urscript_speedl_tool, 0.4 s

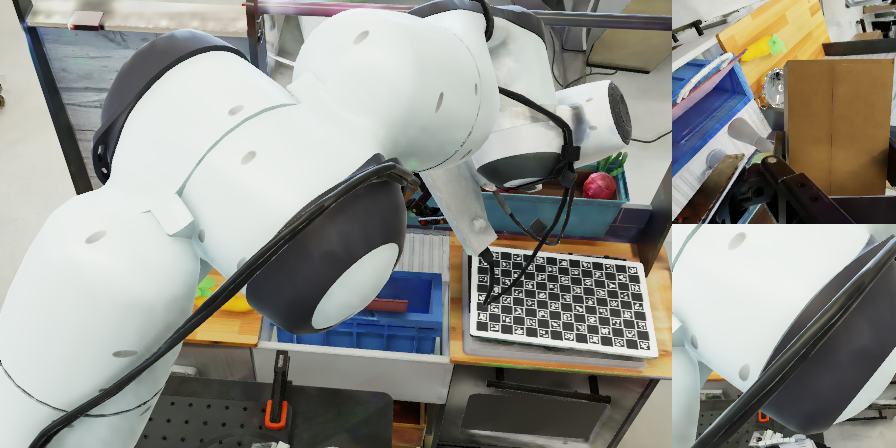R 64 762 712, -68 67 31, -53 -73 42, 60. Camera 1120, 0 76 65, 100 0 0

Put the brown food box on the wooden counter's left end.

speedl(in_tool([0.042, 0.079, 0.082, 0.00, 0.20, -0.18]), a=5)
rq_move(193)
